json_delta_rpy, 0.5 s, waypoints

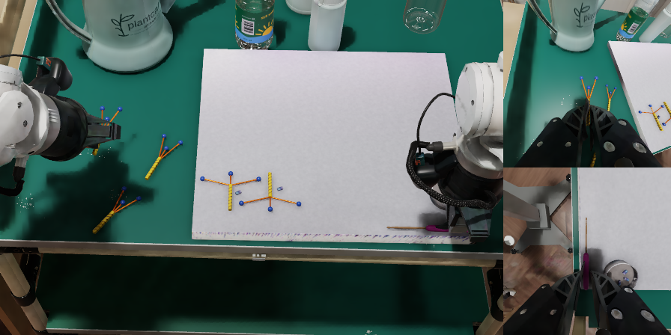R 517 -237 33, 0 0 -100, 100 2 0, 18. L 599 239 78, 49 -26 -83, -16 -96 21, 4. Camera 26 14 870, 56 1 -83, 4 -100 1

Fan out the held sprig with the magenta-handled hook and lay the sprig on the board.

{"right": {"position": {"x": 0.0, "y": 0.0, "z": -4.0}, "rotation": {"roll": -0.2, "pitch": -0.1, "yaw": 0.4}}, "left": {"position": {"x": 2.3, "y": -0.5, "z": 5.6}, "rotation": {"roll": -0.4, "pitch": -0.2, "yaw": 0.1}, "grip": 0.00}}
